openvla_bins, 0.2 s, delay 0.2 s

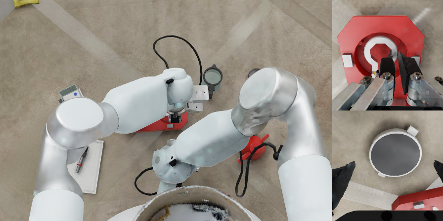R 32 157 1407, 5 8 100, -96 -27 7, 95. L 25 19 1442, 0 26 97, 4 97 -26, 8. Camera 1435, 0 -25 -97

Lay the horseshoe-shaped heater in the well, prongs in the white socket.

128 128 128 128 128 128 255 128 128 128 128 128 128 0
